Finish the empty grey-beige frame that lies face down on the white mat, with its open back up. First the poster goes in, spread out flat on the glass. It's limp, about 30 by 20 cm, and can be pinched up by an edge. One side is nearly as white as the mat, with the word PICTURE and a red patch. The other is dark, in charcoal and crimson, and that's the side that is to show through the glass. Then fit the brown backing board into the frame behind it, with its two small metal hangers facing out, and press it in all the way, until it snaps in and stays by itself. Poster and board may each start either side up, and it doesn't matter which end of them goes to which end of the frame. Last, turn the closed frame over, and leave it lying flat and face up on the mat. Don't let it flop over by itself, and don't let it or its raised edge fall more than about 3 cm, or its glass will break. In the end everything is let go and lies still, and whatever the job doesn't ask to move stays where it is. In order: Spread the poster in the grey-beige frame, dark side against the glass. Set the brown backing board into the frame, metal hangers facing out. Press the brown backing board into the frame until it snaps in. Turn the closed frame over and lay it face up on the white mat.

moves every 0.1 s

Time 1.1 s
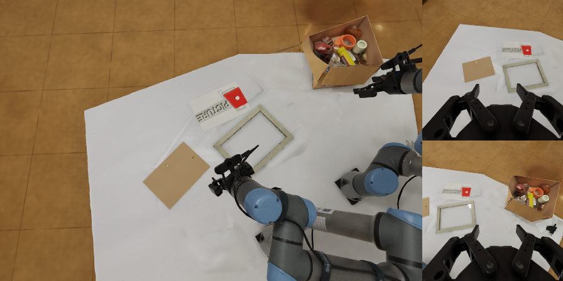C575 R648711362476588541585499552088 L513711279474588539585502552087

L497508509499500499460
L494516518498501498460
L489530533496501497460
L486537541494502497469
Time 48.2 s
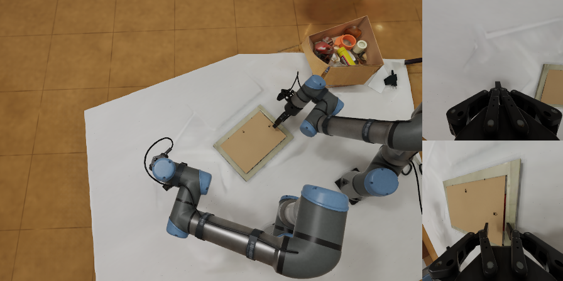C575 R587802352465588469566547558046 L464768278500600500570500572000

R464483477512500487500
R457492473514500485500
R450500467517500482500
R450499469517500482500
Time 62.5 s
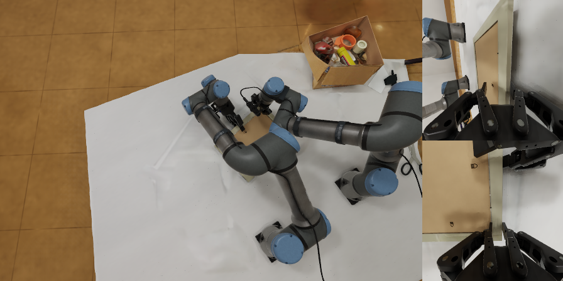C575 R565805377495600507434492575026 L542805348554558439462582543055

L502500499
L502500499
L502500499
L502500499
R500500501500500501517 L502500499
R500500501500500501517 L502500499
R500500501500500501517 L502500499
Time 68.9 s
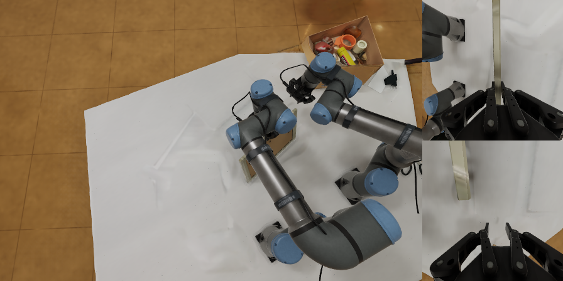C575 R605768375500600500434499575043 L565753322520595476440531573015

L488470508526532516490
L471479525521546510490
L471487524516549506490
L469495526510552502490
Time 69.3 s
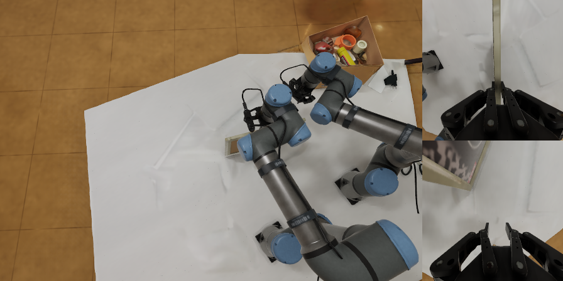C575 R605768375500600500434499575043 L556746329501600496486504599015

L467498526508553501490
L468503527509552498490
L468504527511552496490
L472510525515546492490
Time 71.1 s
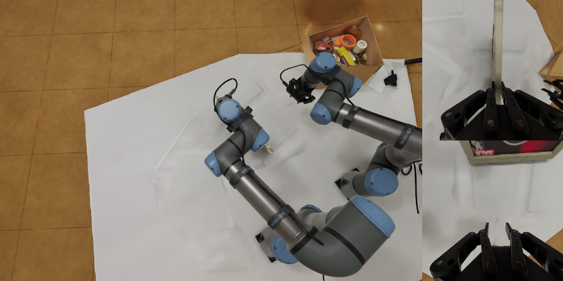C575 R605768375500600500434499575043 L537752341525594521569467564015

L490505490506500495490
L485508485508499494490
L485508486507500494490
L485509486507500494490
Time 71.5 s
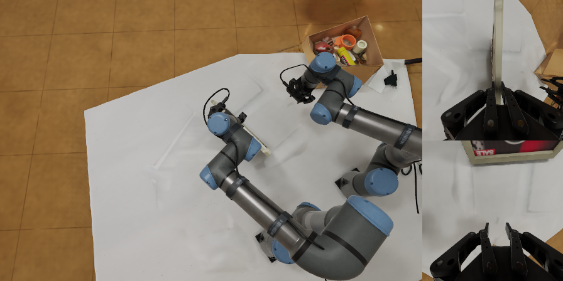C575 R605768375500600500434499575043 L532755336531590529566457561015

L485509486506500493490
L486510485506499493490
L486509486506500493490
L484514484507500492490
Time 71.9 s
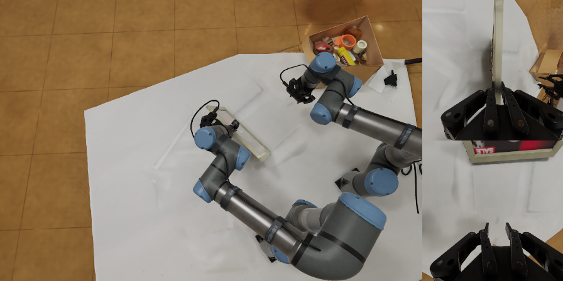C575 R605768375500600500434499575043 L527758332539585536562447557015

L482515482508500491490
L480520480509500490490
L481520480509500490490
L481522481510500490490
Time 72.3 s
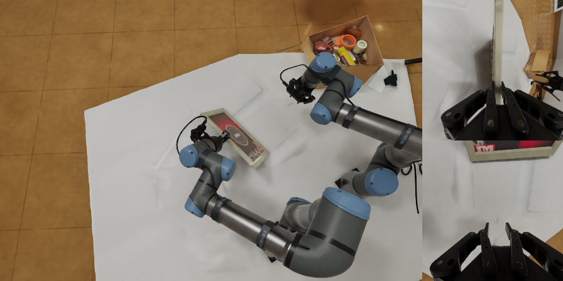C575 R605768375500600500434499575043 L520764326547576544556436552015

L482522482509499489490
L482524483510500489490
L483525483509500489490
L487521486508500492490
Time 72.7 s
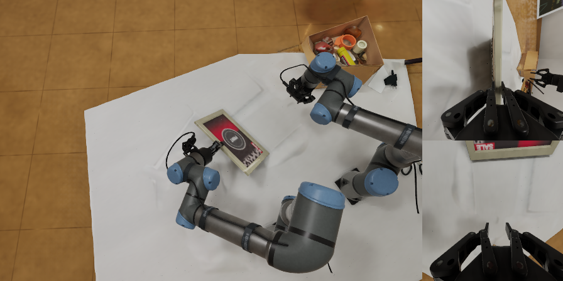C575 R605768375500600500434499575043 L514772320557564552547423543015

L490517489506499493490
L495509494503500497490
L498504497
hold
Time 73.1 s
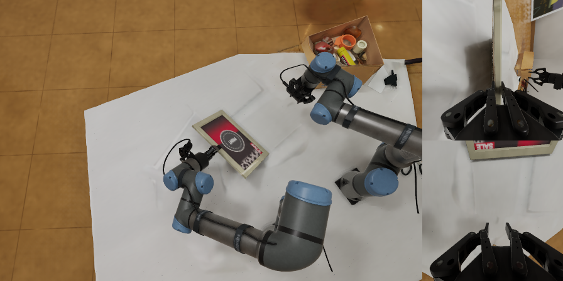C575 R605768375500600500434499575043 L511776317560558556543418539015

hold
hold
L501504500500500499540
L501508501500500499540
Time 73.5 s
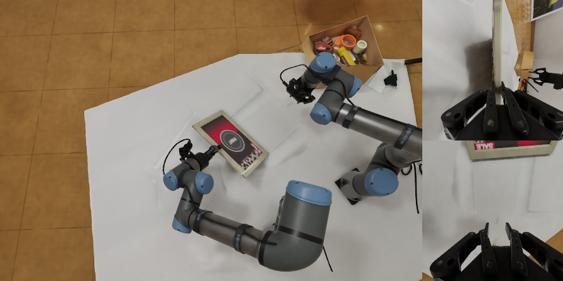C575 R605768375500600500434499575043 L511776317560558556542418539020

L501512500501500499540
L500514500501500499530
L496522495501500499517
L491531491
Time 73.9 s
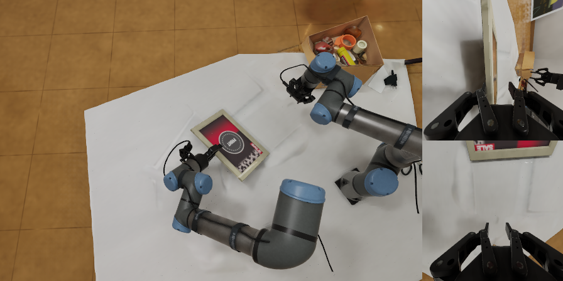C575 R605768375500600500434499575043 L510782316560557556542418538055

L488539488
L488542488
L490541490
L492538491
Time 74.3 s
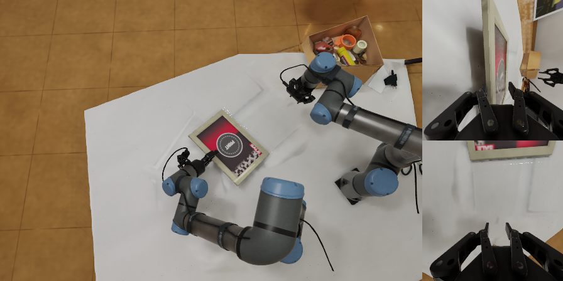C575 R605768375500600500434499575043 L506796313560557556542418538055

L495532493
L495527494
L494517493
L491509491
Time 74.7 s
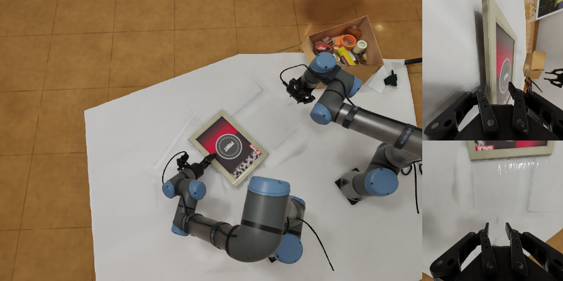C575 R605768375500600500434499575043 L505804311561556556542417538055

L489503490
L489501490
L489500490
L489499489
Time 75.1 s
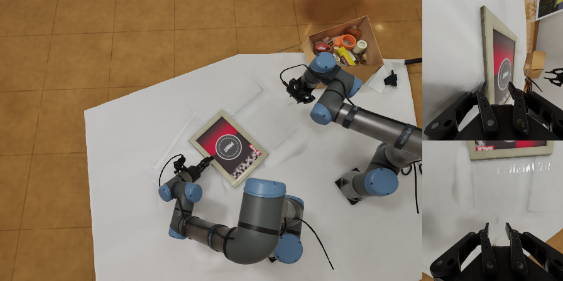C575 R605768375500600500434499575043 L500804307561556556542417538055

L484492484
L480484480
L477471478
L478464480
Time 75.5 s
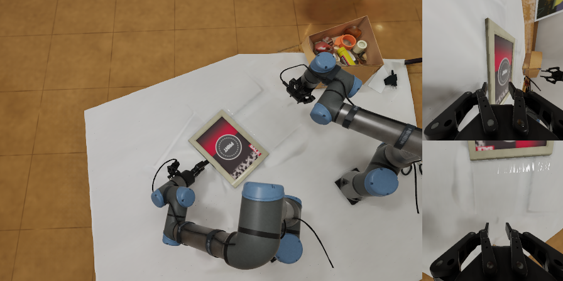C575 R605768375500600500434499575043 L494798301561556556541417538055

L482459483
L486460487
L491467491
L493475494
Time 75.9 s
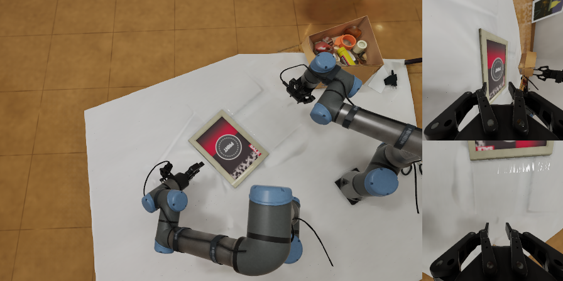C575 R605768375500600500434499575043 L489785296561556556541417538055

L496488496
L498495498
hold
hold
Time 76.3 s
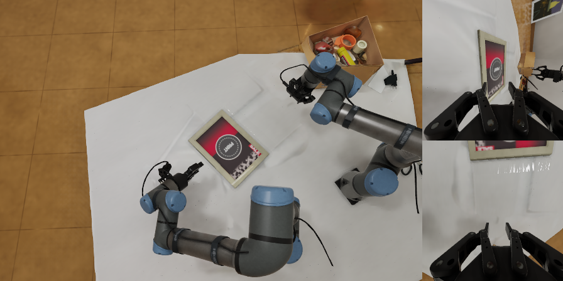C575 R605768375500600500434499575043 L488782296561556556541417538055

hold
hold
hold
hold
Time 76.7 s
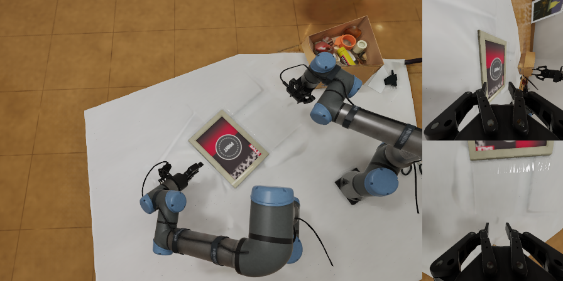C575 R605768375500600500434499575043 L488782296561556556541417538055

hold
hold
hold
hold
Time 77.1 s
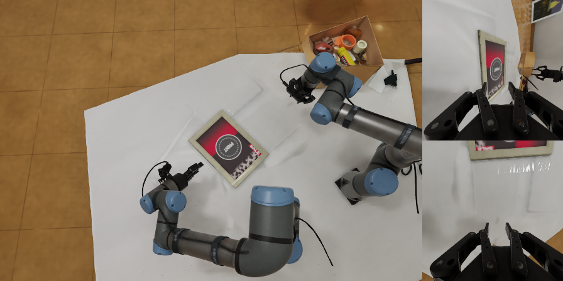C575 R605768375500600500434499575043 L488782296561556556541417538055

hold
hold
hold
hold
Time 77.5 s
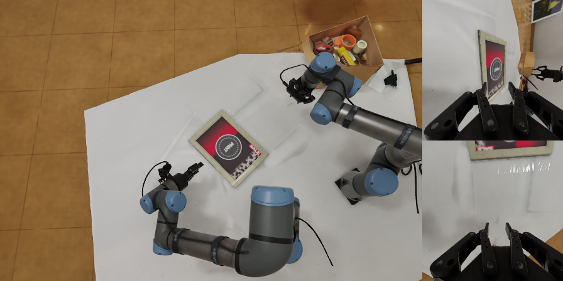C575 R605768375500600500434499575043 L488782296561556556541417538055

done
